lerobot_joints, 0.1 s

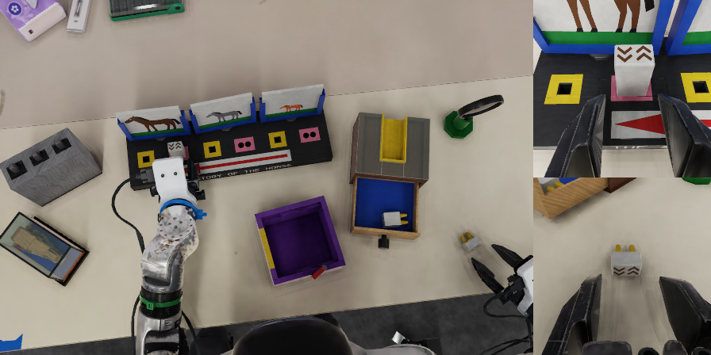R joints 16 -65 19 55 80 -44 72, 157 -378 24, 80 42 -43, 46 -89 0, 42. L joints -23 12 -2 -19 -31 61 28, 370 143 52, 86 4 -51, 5 -100 0, 37. Camera 70 17 958, 28 -3 -96, -11 -99 0
{"right_j1.pos": 15.8, "right_j2.pos": -65.4, "right_j3.pos": 19.0, "right_j4.pos": 54.9, "right_j5.pos": 80.5, "right_j6.pos": -43.7, "right_j7.pos": 72.3, "right_grip.pos": 52, "left_j1.pos": -23.1, "left_j2.pos": 12.3, "left_j3.pos": -1.8, "left_j4.pos": -18.9, "left_j5.pos": -31.2, "left_j6.pos": 60.9, "left_j7.pos": 28.3, "left_grip.pos": 46}

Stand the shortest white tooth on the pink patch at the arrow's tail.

{"right_j1.pos": 14.5, "right_j2.pos": -65.1, "right_j3.pos": 20.6, "right_j4.pos": 53.9, "right_j5.pos": 78.6, "right_j6.pos": -43.3, "right_j7.pos": 69.7, "right_grip.pos": 54, "left_j1.pos": -23.1, "left_j2.pos": 12.3, "left_j3.pos": -1.8, "left_j4.pos": -18.9, "left_j5.pos": -31.2, "left_j6.pos": 60.9, "left_j7.pos": 28.3, "left_grip.pos": 47}
